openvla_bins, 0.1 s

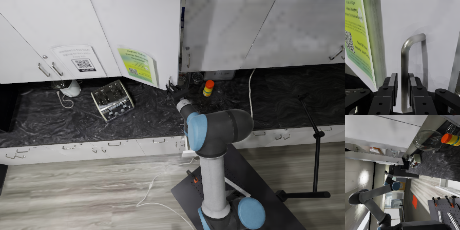R -18 -166 1122, -46 -70 55, 88 -43 19, 13. Camera 1552, 0 -40 -92

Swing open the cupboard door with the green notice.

116 141 122 127 132 137 40
